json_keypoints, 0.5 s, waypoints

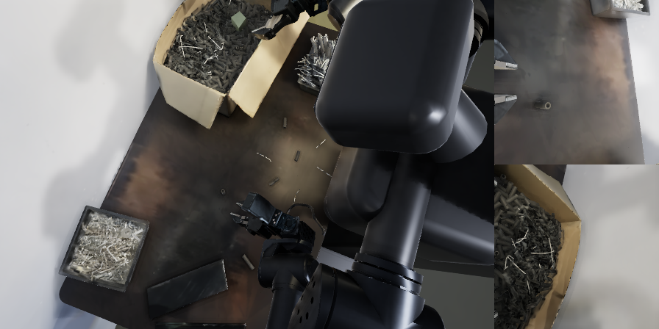R 354 -334 267, 78 20 -59, 27 -96 2, 107. L 216 116 59, 74 -3 -67, -12 -99 -9, 26. Camera 162 197 953, 9 -23 -97, -93 -36 0
{"right": {"points": [260.1, -358.0, 337.3, 337.2, -272.7, 265.3, 371.1, -394.7, 268.3]}, "left": {"points": [127.7, 120.0, 139.5, 213.6, 93.3, 56.7, 219.2, 139.2, 60.7]}}

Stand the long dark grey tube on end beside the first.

{"left": {"points": [140.0, 192.8, 173.9, 165.3, 174.0, 55.8, 180.8, 218.1, 61.4]}}
